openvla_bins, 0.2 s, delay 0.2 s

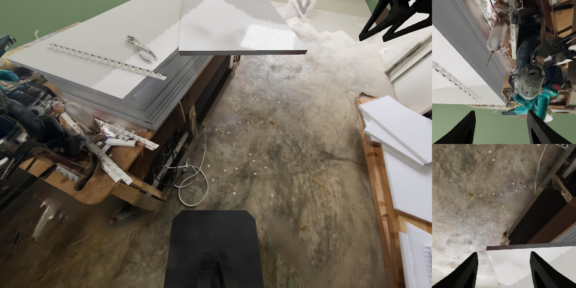R 331 -225 280, -3 17 98, -100 -1 -3, 49. L -481 -126 207, -24 2 97, -71 68 -19, 49. Base. Camera 513, 3 -50 -87

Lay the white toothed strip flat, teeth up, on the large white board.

128 128 128 128 128 128 125 128 128 128 128 128 128 124 136 126 128
